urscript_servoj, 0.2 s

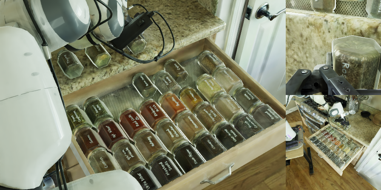R joints 23 52 -31 -94 4 159 -29, 760 -99 36, 31 -36 -88, -44 77 -47, 60. Camera -213 -115 852, 67 -1 -74, -1 -100 0
servoj([0.3957, 0.9038, -0.5364, -1.6433, 0.0723, 2.7804, -0.5013])
rq_move(82)

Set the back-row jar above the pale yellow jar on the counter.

servoj([0.3958, 0.9049, -0.5368, -1.6409, 0.0721, 2.7772, -0.4995])
rq_move(182)
